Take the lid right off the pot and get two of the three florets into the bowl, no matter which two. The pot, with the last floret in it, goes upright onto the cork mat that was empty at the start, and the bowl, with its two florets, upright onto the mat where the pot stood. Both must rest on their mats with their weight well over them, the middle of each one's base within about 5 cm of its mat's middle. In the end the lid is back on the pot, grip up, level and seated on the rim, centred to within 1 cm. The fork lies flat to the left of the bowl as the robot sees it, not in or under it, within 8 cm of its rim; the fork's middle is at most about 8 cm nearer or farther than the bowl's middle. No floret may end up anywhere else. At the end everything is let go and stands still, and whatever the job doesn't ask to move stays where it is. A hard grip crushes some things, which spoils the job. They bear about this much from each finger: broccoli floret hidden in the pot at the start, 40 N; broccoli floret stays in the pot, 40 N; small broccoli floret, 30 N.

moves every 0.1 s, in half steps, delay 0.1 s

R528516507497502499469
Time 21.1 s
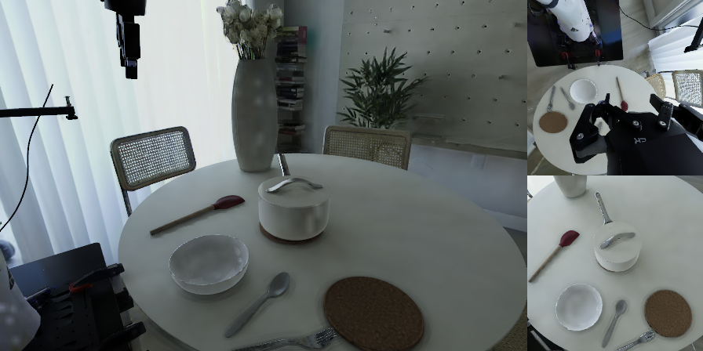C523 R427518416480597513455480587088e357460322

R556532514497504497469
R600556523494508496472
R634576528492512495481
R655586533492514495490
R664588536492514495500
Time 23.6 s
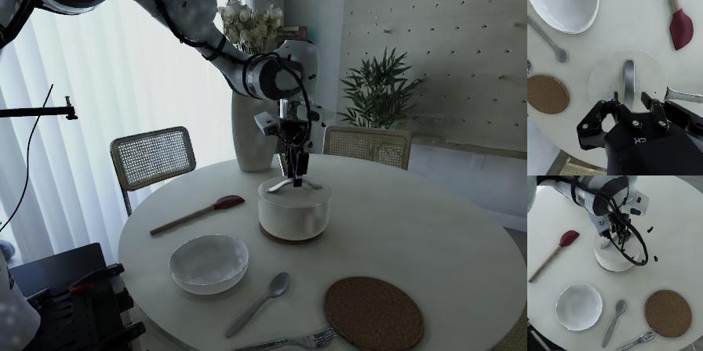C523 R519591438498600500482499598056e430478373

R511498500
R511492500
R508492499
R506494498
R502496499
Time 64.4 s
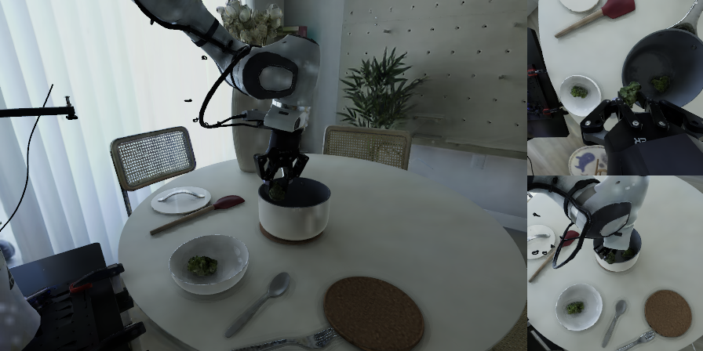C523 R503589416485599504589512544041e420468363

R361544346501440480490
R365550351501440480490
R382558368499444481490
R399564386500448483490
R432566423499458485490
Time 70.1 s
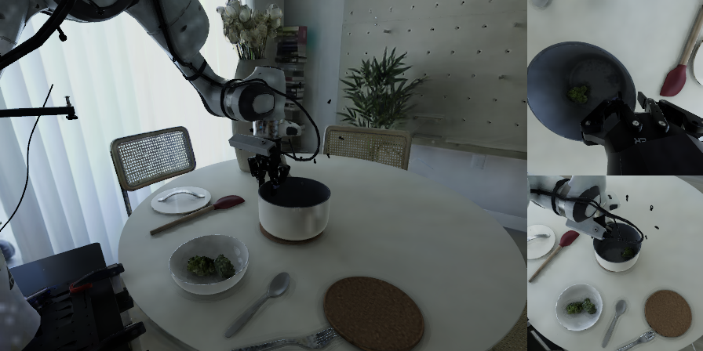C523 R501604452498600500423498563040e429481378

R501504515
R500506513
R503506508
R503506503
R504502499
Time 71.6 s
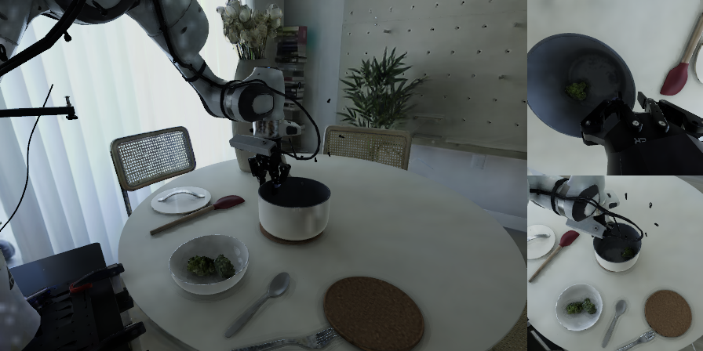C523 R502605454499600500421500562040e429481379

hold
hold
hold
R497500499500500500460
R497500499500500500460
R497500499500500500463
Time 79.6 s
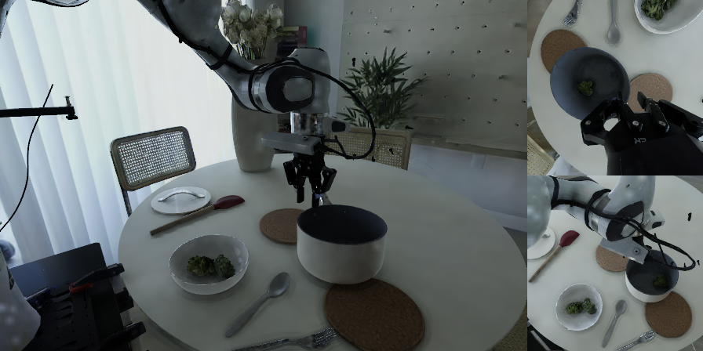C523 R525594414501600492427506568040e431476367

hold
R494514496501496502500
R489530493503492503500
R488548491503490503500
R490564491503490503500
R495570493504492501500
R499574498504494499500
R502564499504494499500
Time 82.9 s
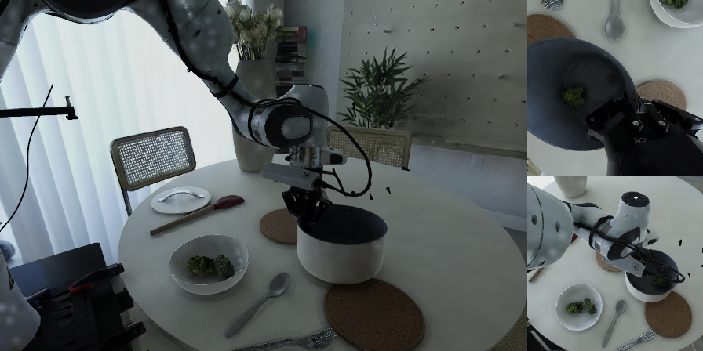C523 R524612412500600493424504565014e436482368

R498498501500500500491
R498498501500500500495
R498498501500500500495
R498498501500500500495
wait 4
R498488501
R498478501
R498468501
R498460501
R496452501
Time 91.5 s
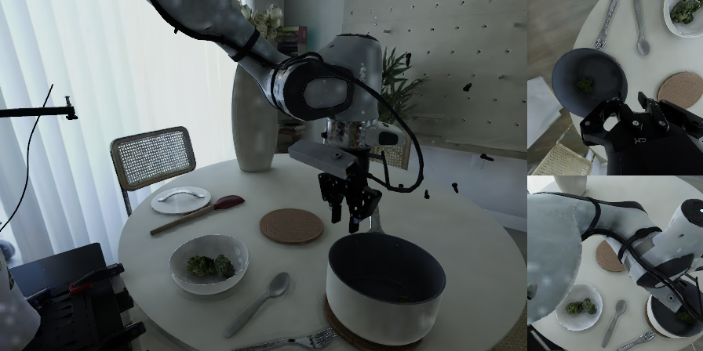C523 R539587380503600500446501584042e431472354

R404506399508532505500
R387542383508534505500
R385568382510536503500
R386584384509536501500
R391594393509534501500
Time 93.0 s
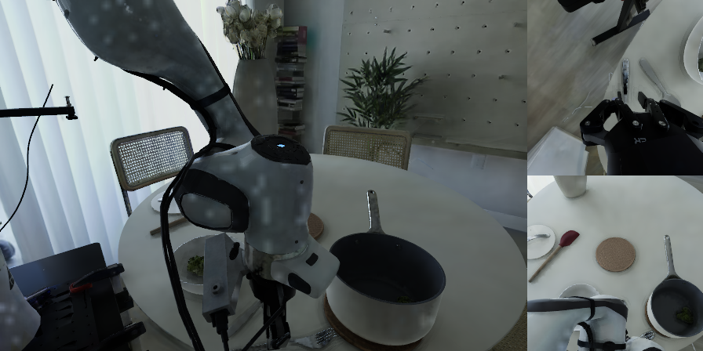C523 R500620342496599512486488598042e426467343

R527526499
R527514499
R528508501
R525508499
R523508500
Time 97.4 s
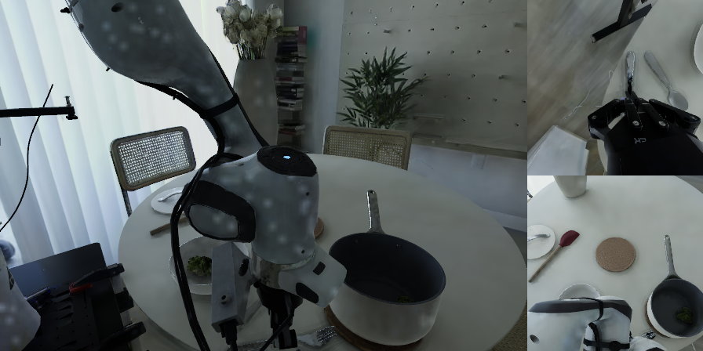C523 R504621341498599512486487598008e428469342

R493350505
R490356508498500501492
R486386543496496499492
R482416574494492500492
R483452623492488501492
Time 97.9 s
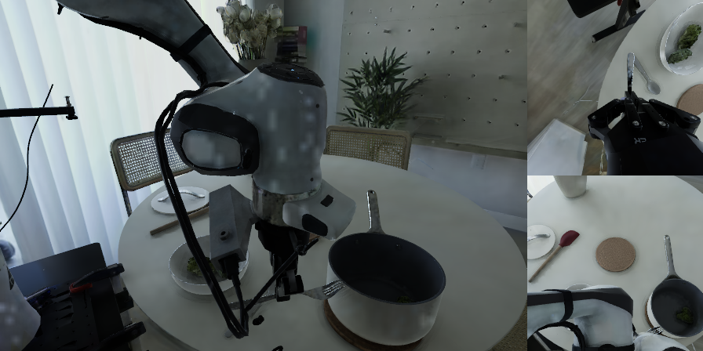C523 R505596344499599514483486598008e412460342

R483476659492486501492
R486496678491484499492
R490508682489484500492
R497518678489484498492
R507524676490486495492
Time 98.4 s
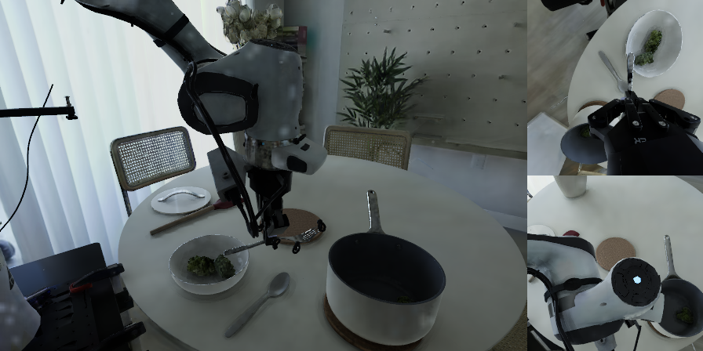C523 R500591374498599511472489595008e407458347

R516534679490486495492
R521542682490486497492
R525548685490484497492
R526552688492484496492
R524558689492484496492
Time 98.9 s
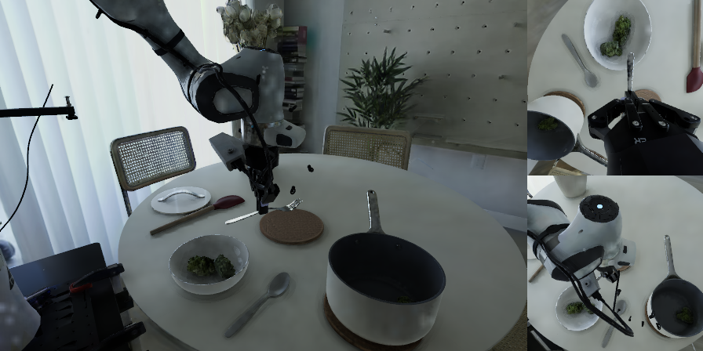C523 R497594407498600507460493592008e412462357

R525560691492486496492
R523566692490486497492
R523568692491486499492
R521572686491486499492
R523576681491486499492
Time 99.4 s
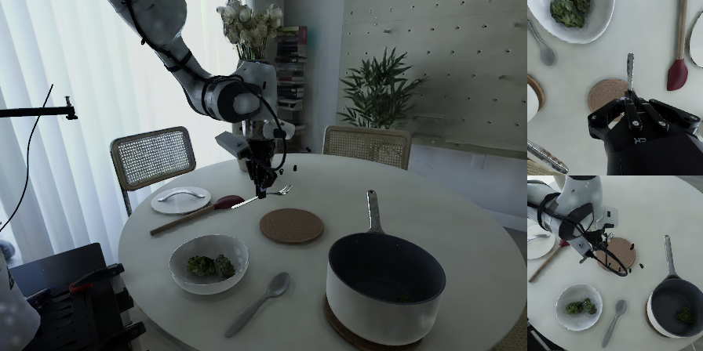C523 R496601441500600504449496586008e421472371

R524576647491490499492
R524576619491492499492
R525580574494498500492
R526582542
R524574519
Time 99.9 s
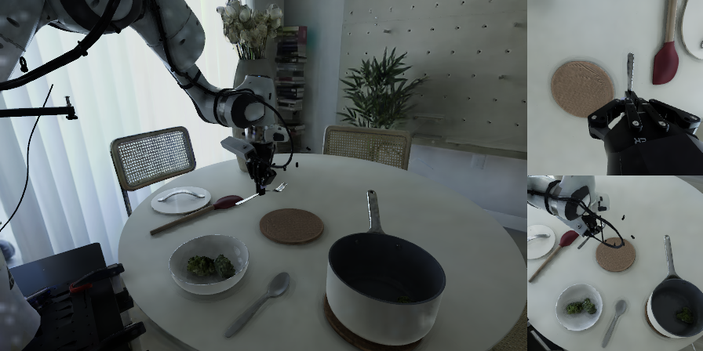C523 R496612463499600502442498582008e428485385

R521566511
R521556510
R521552510
R519542510498502494492
R519532510498502494492
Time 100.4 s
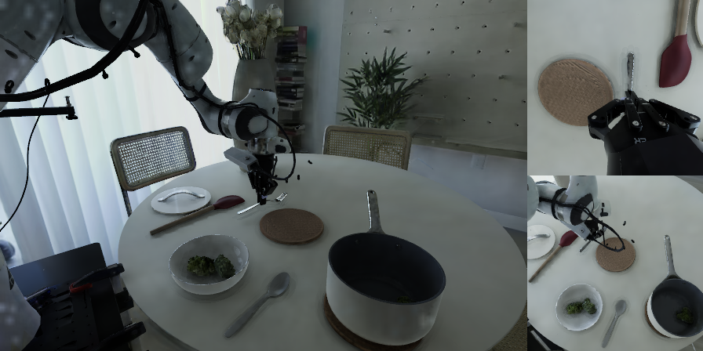C523 R496620464497600501442498582008e431491388

R517526511498504494492
R517520511498504494492
R517520511499504496492
R516520509
R512520509
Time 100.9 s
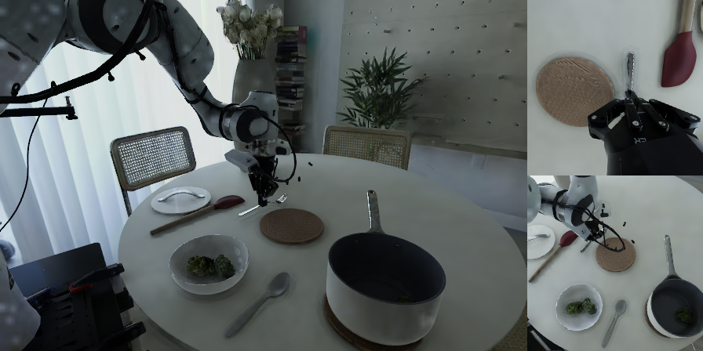C523 R497621464498600500443499582008e432493388

R509516507
R505508507
R501502504
hold
R493500498
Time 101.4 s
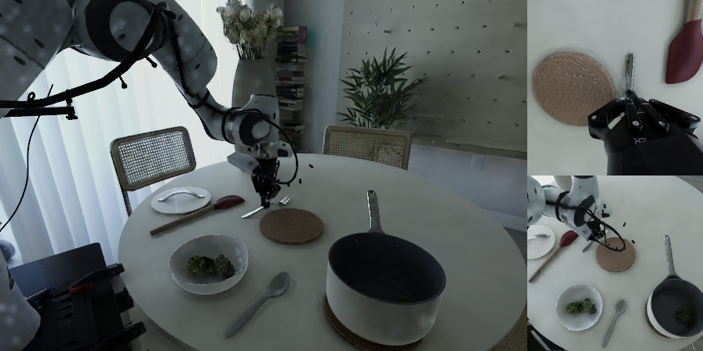C523 R499623466500600500444500583008e433495389

R493500498
R493500498
R493500498
R495500498
R495500498
R495500498
R497500497
R497500497500500500514
R497500497500500500514
R497500497500500500513
R499498498500500500505
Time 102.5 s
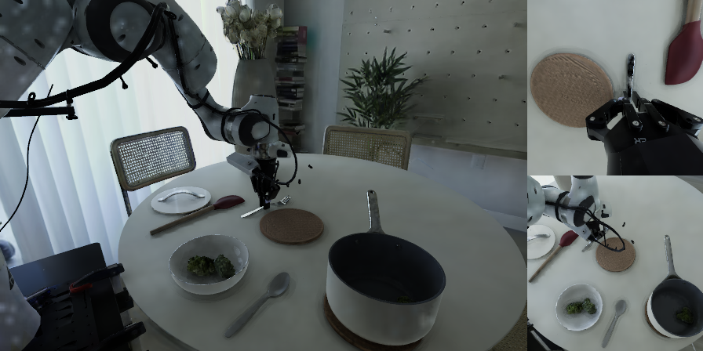C523 R498624466499600500444500583020e433495389

R504496499
R504494499
R504494499
R504494499
R504494499
R504494499
R504494499
R504470499
R502448499
R491438499500502500534
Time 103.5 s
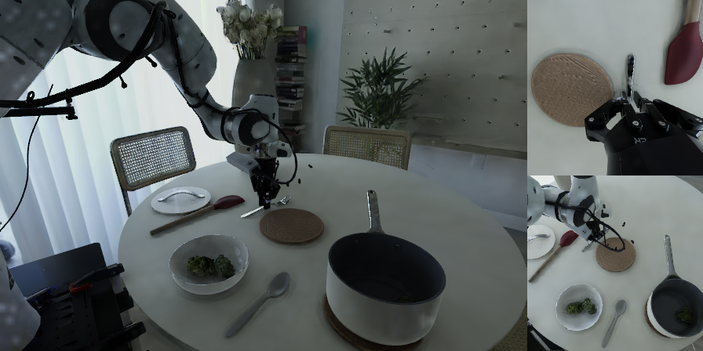C523 R499623466500600500444500583023e432494389

R476436498498504501534
R432442506499510503531
R388450515497516503522
R347458524497522503514
R324460530497526503505
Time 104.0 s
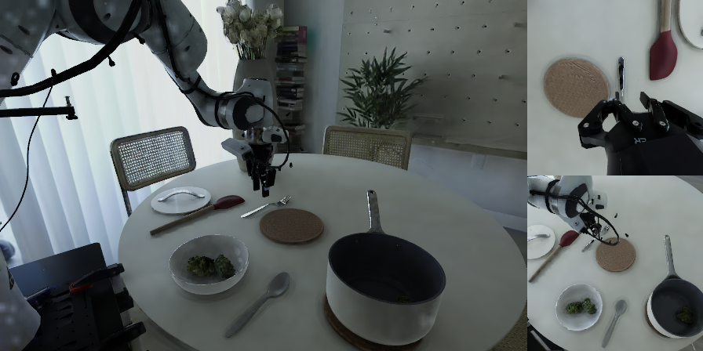C523 R493612469501600501448500586054e427487388

R315466529499528503500
R317470528501530502500
R322476524501530502500
R323480524501530502500
R326486525501530502500
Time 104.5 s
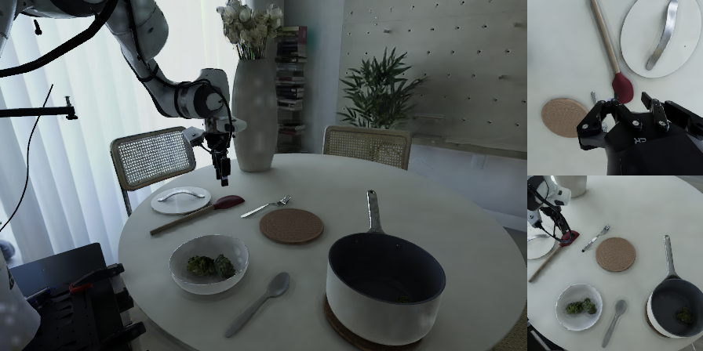C523 R461607477501600499463501593057e413478389

R329492528503530501500
R349502525503528501500
R370510522503524503500
R415526512503518503500
R449540506501514504500
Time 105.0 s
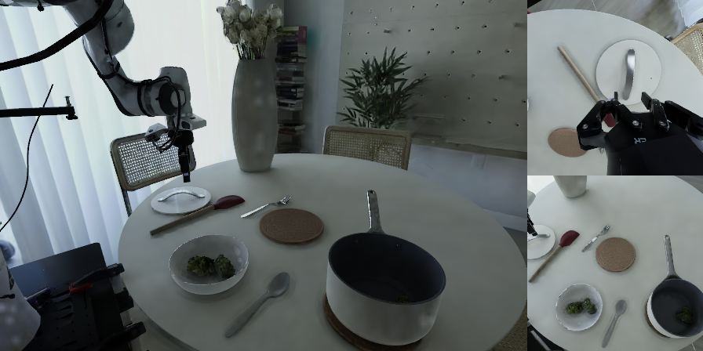C523 R432606483501600499478501598057e403474390

R478560499501508502500
R492578501501506502500
R496582506
R498578507
R499554509
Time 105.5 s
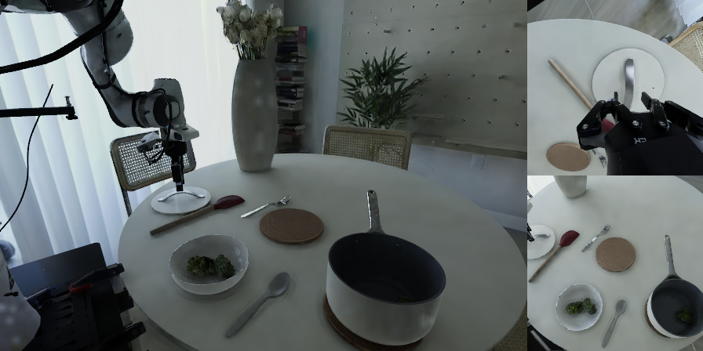C523 R427615482500600499483501598057e402477393

R500532511
R500516513
R501508515
R503508514
R502510512
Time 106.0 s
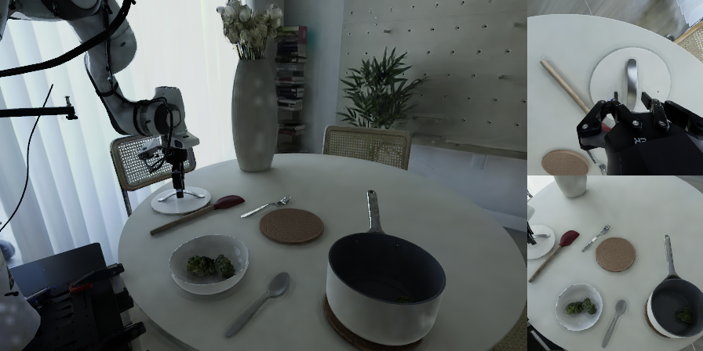C523 R427619482500600500483500599057e403479395

R501510508
R500508506
R499506503
hold
hold
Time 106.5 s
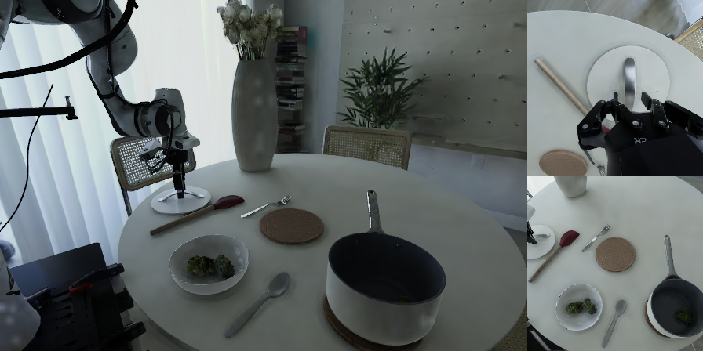C523 R427621484500600500483501599057e403480397

hold
hold
hold
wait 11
R499496498500500500460
R499498498500500500460
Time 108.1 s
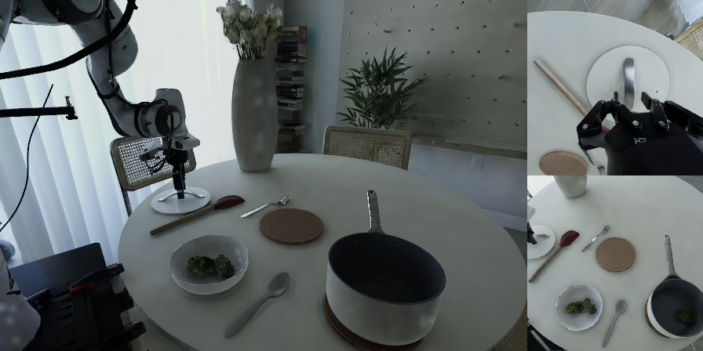C523 R427621484500600500483500599055e403480397

R499498498500500500460
R499498498500500500460
R499500496500500500465
R499500496500500500474
R499500498500500500478
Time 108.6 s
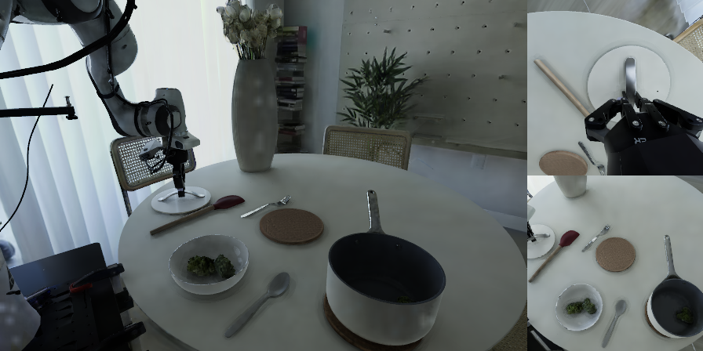C523 R427621484500600500483500599022e403480396

R499500498500500500478
R499500498500498500478
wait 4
R501474504
R503446508
R516424496
R526404484
R561398450
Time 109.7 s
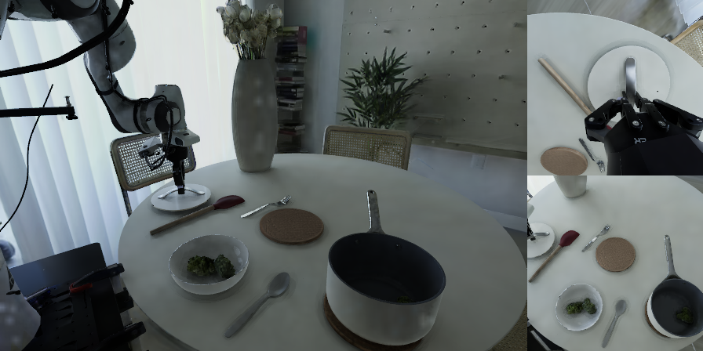C523 R428617484500600500482500598022e402478394

R591400418
R617410389
R629420374
R629430370
R624436372
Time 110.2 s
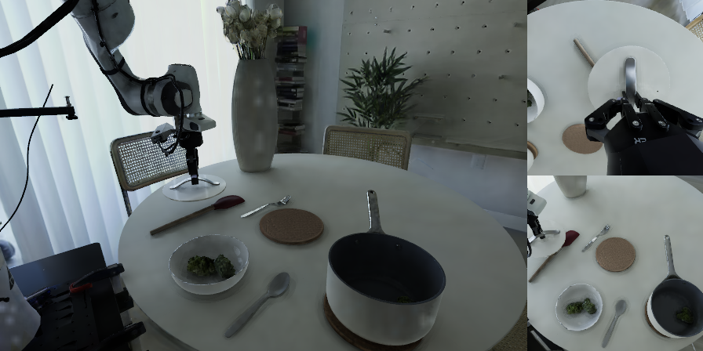C523 R446603469501600500482500598022e404469382

R621440375
R622442379
R623444381
R625446382
R627448381
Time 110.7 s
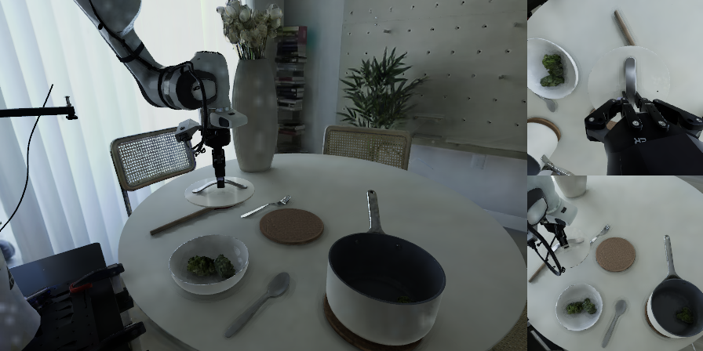C523 R469595445500600500483500598022e406463370

R628450383
R629454385
R631454386
R636456389
R641456391
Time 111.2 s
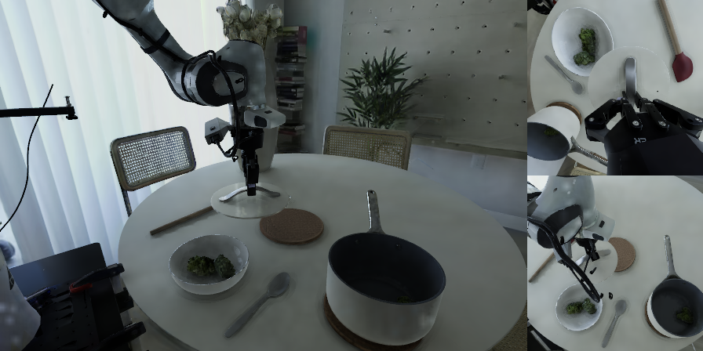C523 R492590421500600500483500599022e409462362

R646458394
R649462395
R653470395
R657476394
R661480393
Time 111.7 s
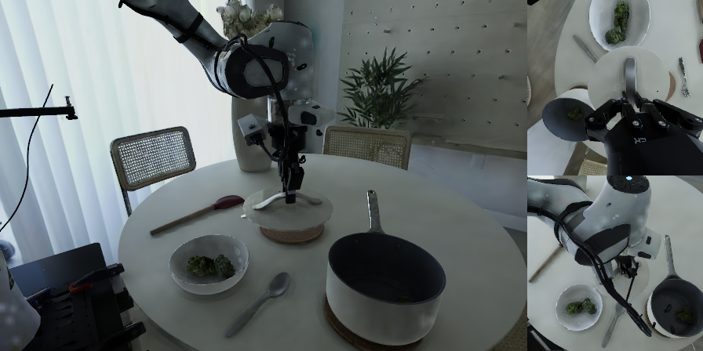C523 R514583397501600501483499599022e415463358

R663482392
R665486391
R667488391
R662492394
R657496398
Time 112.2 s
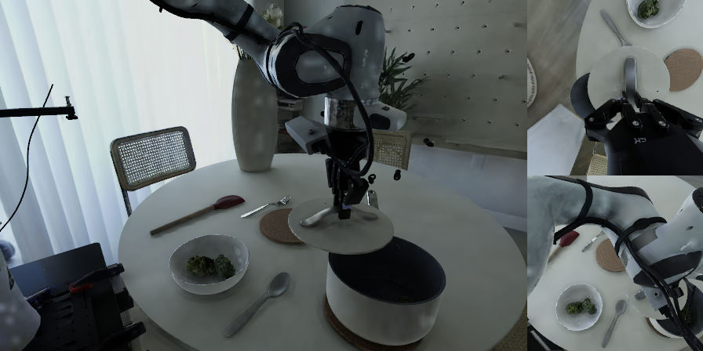C523 R538580375501600501483499599022e427470356

R633506420
R610514441
R578512469
R554508491
R537500502
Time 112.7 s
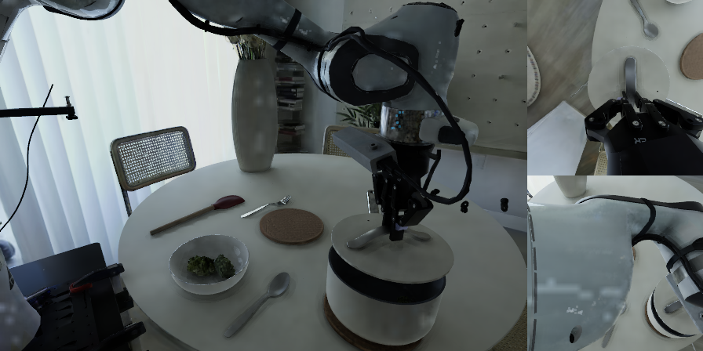C523 R555582361500600501483500599022e440480354

R529494502
R524490502
R522490501
R523492500
R523492498
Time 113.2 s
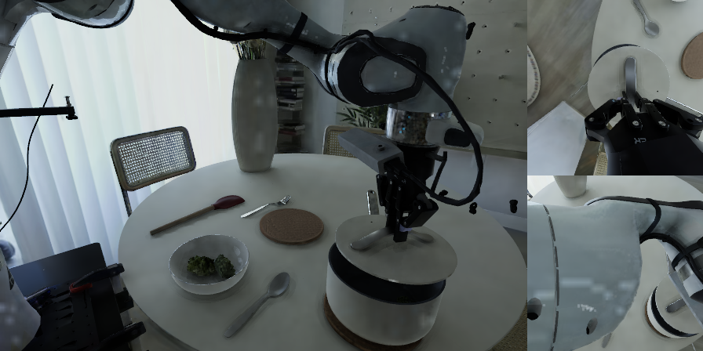C523 R557583361499600500482500598022e442482354

R518492498
R510492498
R504494501
R499496503
R497498503
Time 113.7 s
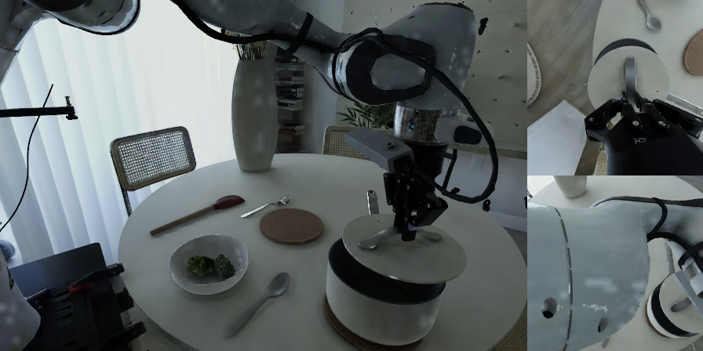C523 R560582361500600500483500598022e443484354

R494500502
R496500501
R496500499
R496500499
R496500499
R479508495
R462514490
R455526489
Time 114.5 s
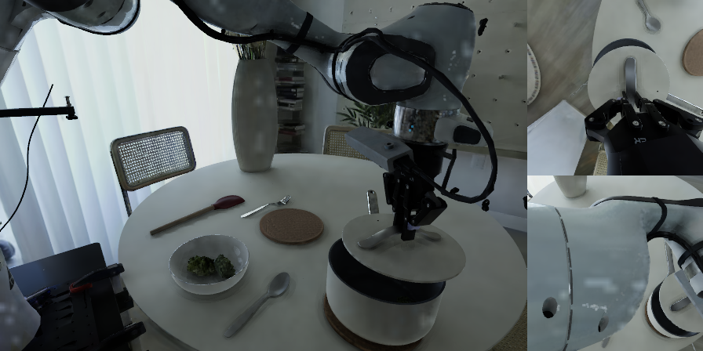C523 R559582361499600500482500598022e443484354

R456528490
R466518493
R473516497
R483514500
R487510500
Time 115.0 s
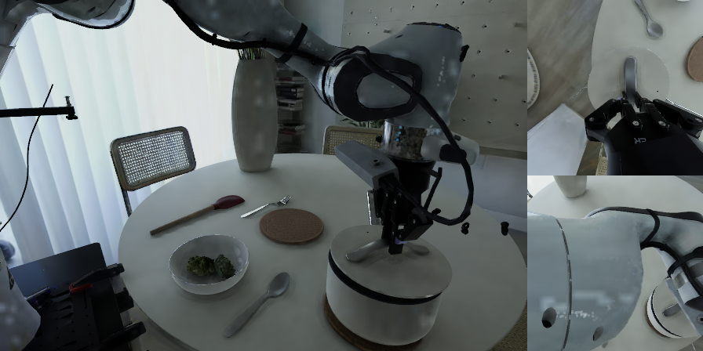C523 R554588360498600500483500599022e442482354

R492504501
R494498500
R496496499
R496494499
R496494499
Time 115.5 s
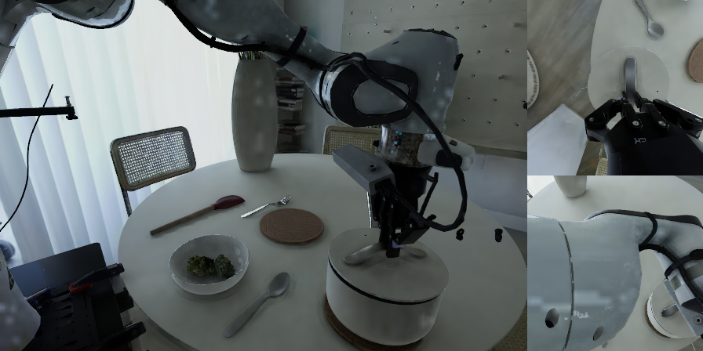C523 R554590360498600500483500599022e442482354

R494494500
R496500499
R498506501
R502512499
R504516499
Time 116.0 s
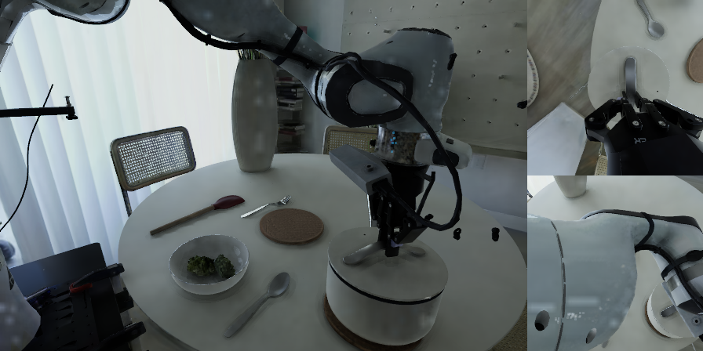C523 R553589360500600500483500598022e441481354

R504518499
R504520499
R504518501
R506514500
R506512500
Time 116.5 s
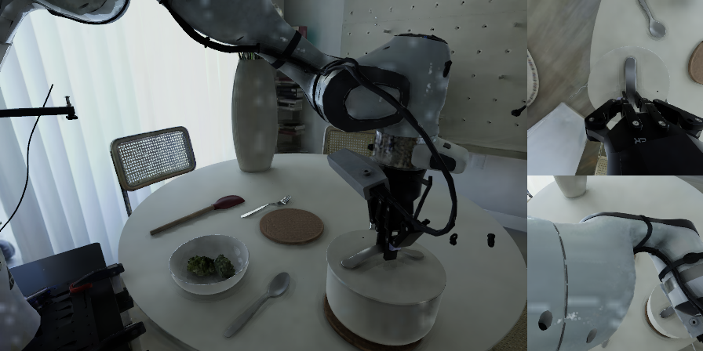C523 R553591360500600500482500598022e441481354

R506510500
R506510500
R506510500
R506508500
R506508500
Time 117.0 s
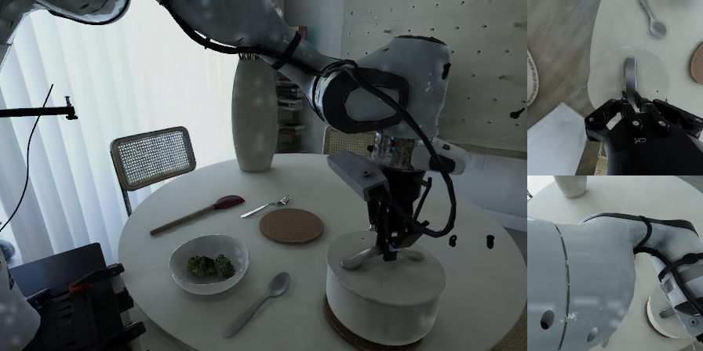C523 R553591360500600500482500598022e441481354

R506508500
R506506500
R504506499
R502506499
R499506498
R499506498
R499506498
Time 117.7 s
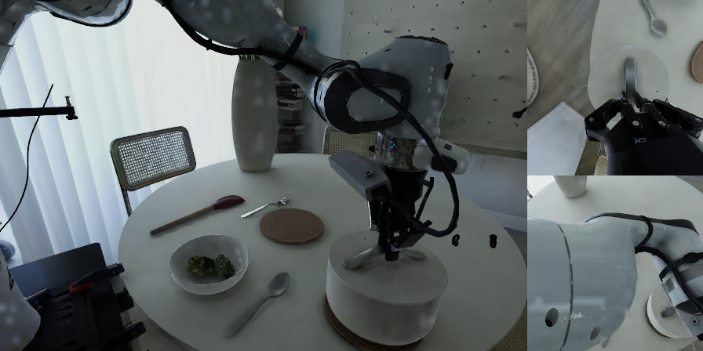C523 R554591360501600500482500598022e441482354

R497506499
R497506497
R497506497
R497506497499502503528
R497506497499502503528
R497506497499502503528
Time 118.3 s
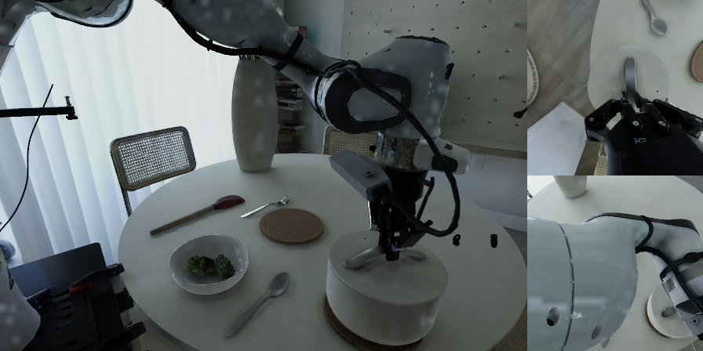C523 R554592360500600500482500598027e442482354

R497500499501502502520
R498492501500502500511
R499486503
R497488503
R494490502
